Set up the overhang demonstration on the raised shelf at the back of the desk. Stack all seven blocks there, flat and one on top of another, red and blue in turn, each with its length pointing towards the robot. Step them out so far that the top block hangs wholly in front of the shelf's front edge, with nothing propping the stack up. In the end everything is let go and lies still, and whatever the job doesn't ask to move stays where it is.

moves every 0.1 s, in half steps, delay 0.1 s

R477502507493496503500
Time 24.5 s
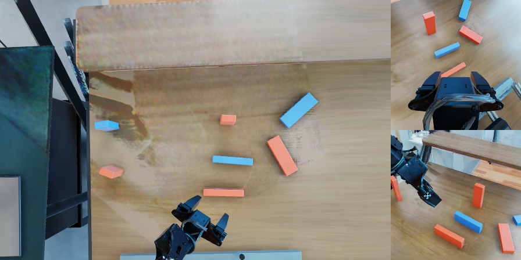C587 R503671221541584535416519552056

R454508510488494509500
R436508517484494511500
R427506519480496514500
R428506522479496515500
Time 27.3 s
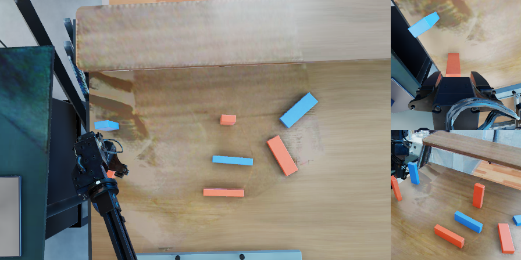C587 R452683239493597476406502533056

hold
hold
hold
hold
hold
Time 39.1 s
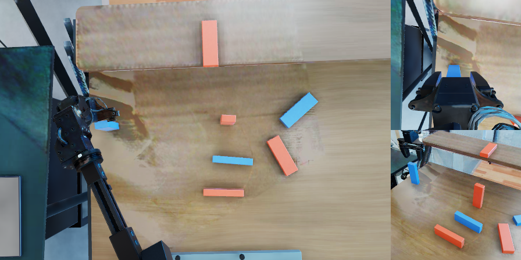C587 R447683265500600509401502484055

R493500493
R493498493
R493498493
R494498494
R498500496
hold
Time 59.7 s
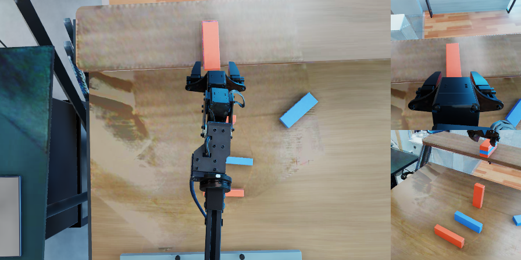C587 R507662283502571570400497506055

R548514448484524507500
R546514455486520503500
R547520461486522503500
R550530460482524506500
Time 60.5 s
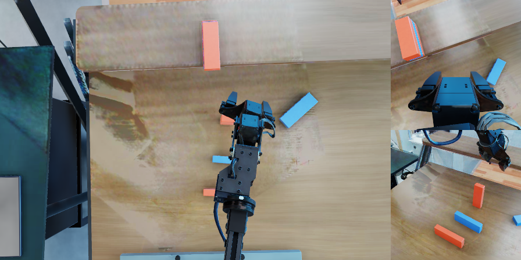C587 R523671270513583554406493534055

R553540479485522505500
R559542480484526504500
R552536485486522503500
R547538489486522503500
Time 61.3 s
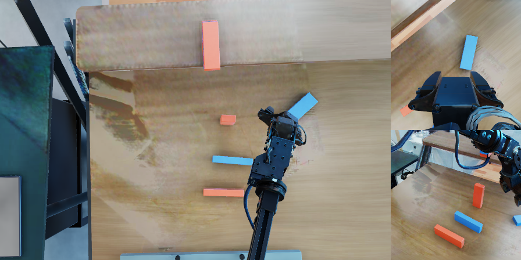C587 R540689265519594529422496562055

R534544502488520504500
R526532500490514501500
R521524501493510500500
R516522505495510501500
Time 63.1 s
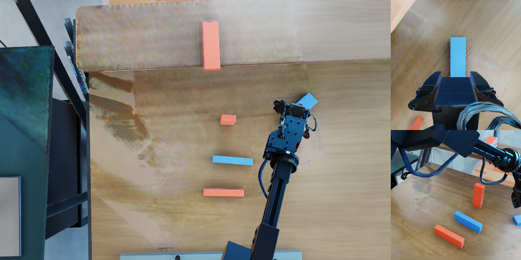C587 R547701267519597518433500574055

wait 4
R501522498
R503542499
R502540497
R502528497497500501500
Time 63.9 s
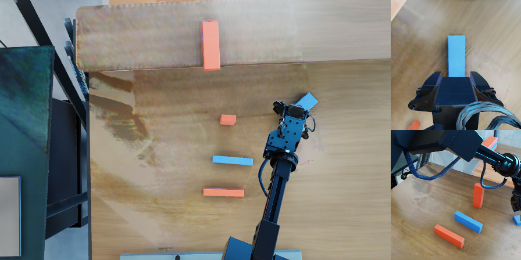C587 R547707266519597516433501574055

R502510501500500500463
R499504502500500500463
R499500502500498500475
R502500501500498500490
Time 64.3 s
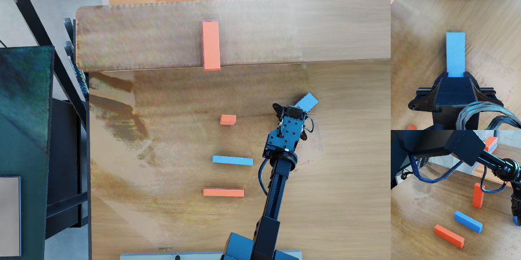C587 R547708266519597515433501574029

R502500501502500501490
R501498503503500499490
R494482491499498502490
R489466484495496504490
R472434481493486503490
R456414480493478503490
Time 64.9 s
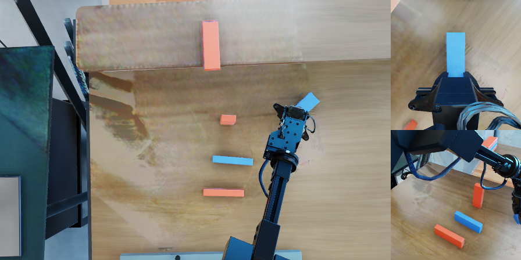C587 R546702264518597513430503572029

R445404494496474502490
R438402509501470503490
R430406518502466501490
R429410517502464501490
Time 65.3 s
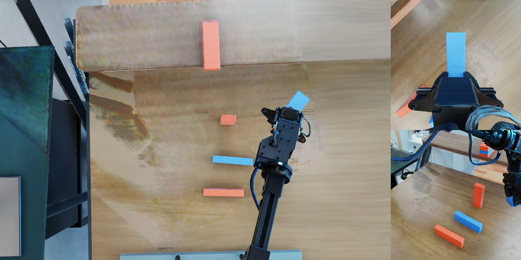C587 R536685262514598512418505557029

R424414524503462502490
R421416529505462503490
R421430536503462502490
R423438542503462502490
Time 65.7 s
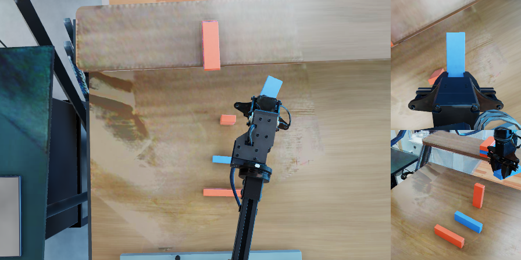C587 R521667269509598516405503532029

R423446549505460503490
R425454553507462504490
R438470551508468502490
R452486543506476501490
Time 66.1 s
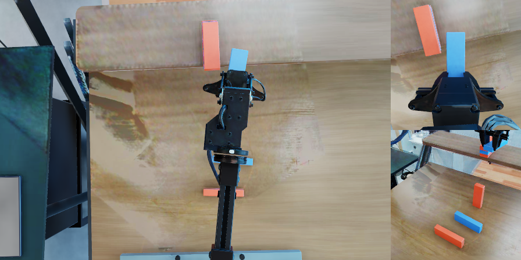C587 R510659278504597522401502511029

R465494535504482500490
R473496525503486502490
R480504518501488503490
R483512516500490500490
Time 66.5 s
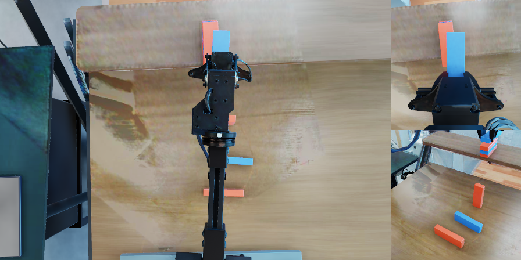C587 R507658283502597524400501503029

R484514514500492500490
R485512509497492501490
R485510509499492502490
R485510509499492502490
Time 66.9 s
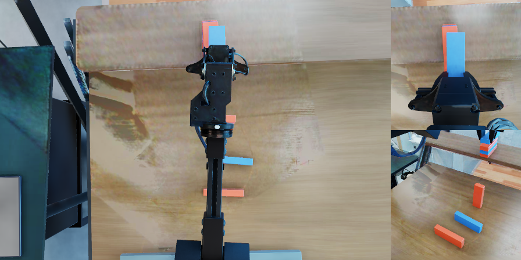C587 R506661286501597523400501499029

R485510509499494502490
R486506508
R489502503
R488498500
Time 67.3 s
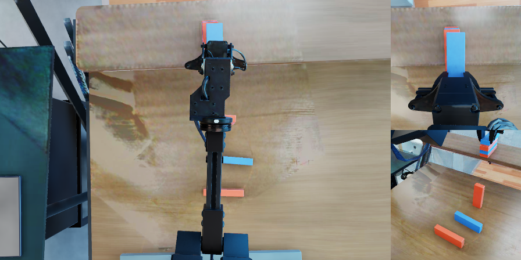C587 R505663287500597523400501498029

R489498498
R489500498
R489500498
R493500500
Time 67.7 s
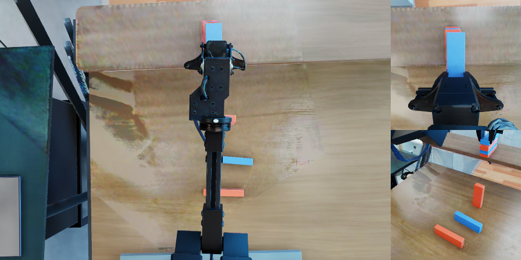C587 R504663287500597523400500497029

R496498502
hold
hold
hold
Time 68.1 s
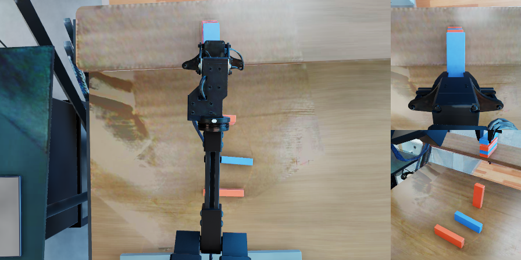C587 R504662287500597523400500497029

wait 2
R500508500
R498514499
R498514499498500499490
R498516499
R499510502
R502510501
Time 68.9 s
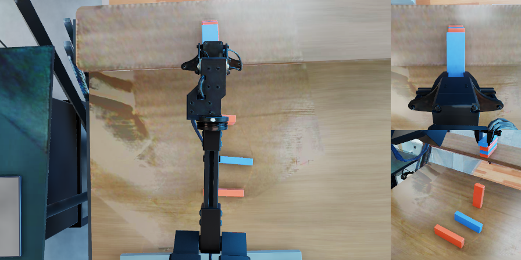C587 R503665287499597523400500496029

R501508498498500499490
R501506498
hold
hold
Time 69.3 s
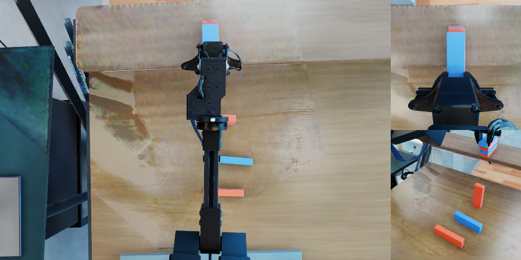C587 R503665288499597523400500496029

R500504500
hold
R500502500500500500528
R501500498500500500528
R503500499500500500520
hold
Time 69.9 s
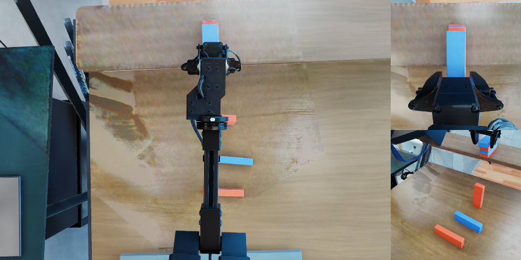C587 R503666287499598522400500496055

R503476495504500500500
R506454490507502500500
R515456464499504497500
R527468441490506496500
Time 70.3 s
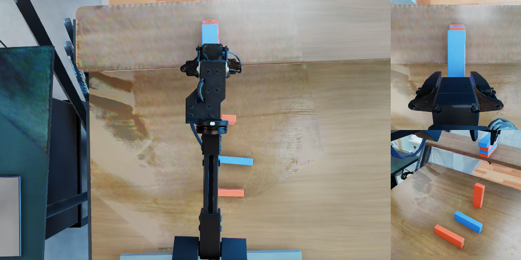C587 R503660284499597523400500496055

R522484453491506499500
R526514462488506500500
R528542458482508498500
R528554454477508500500
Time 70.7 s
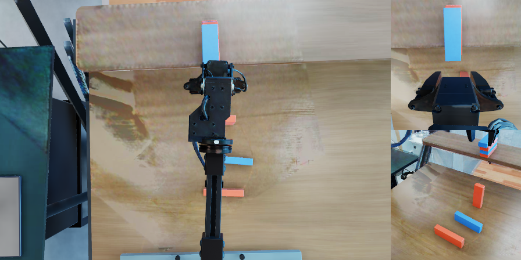C587 R506663275500599512400500498055

R526556465478506498500
R523550474482506498500
R520550479484506500500
R518546483486506501500
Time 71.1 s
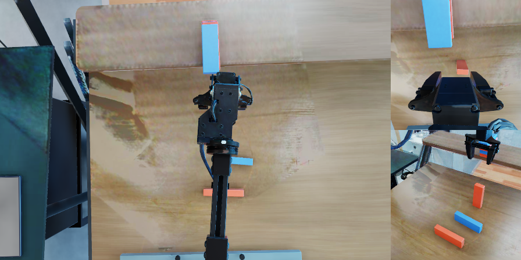C587 R509672269500600500400500501055

R516528489493504500500
R515522495496504500500
R513524498
R513526498496504500500
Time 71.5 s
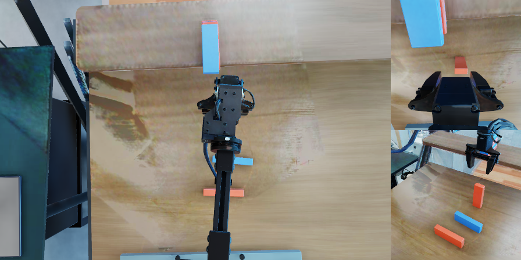C587 R510678268500600495400500502055

R513522498494504499500
R511520497496502500500
R513518498496502500500
R513514498
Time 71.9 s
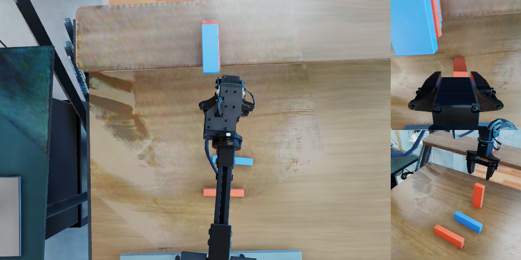C587 R510681268500600492400500502055

R513516498
R510510499
R510504499
R508504498
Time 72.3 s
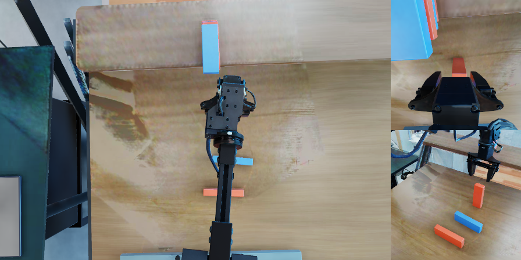C587 R511683268500600492400500503055

R509504501
R507502500
R510502499
R507502500
R504500500
hold
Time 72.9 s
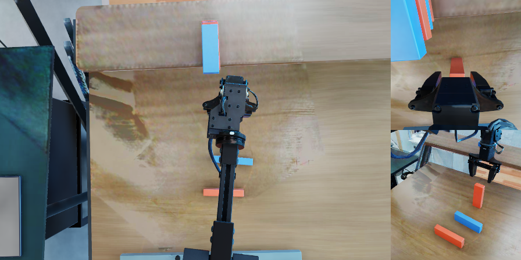C587 R512683268500600492400501504055

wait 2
R500528496497500501500
R500556493496500500500
R500564488493502500500
R500554488495502501500
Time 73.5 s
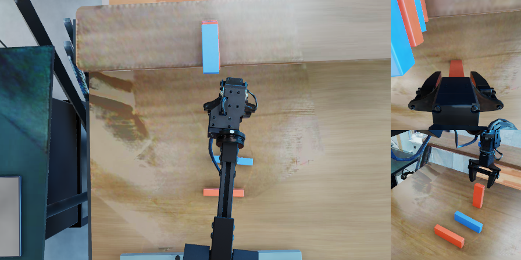C587 R512691267500599490400501504055

R500534493
R499522495
R499512497497500501463
R499504497497500501463
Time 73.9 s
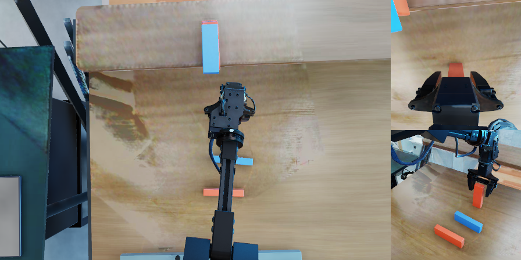C587 R512696266500599489400501504036

R499502497497500501475
R498500499500502500490
R498498499500502500490
R498498499500500500490
R497476501511500497490
R496454502521502496490
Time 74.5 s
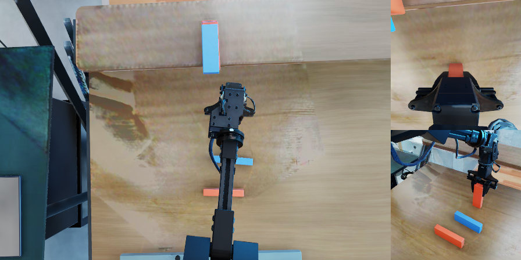C587 R512696266501599490400501504029

R494440499531502495490
R495434497539500493490
R494436491541500495490
R495436490541502495490
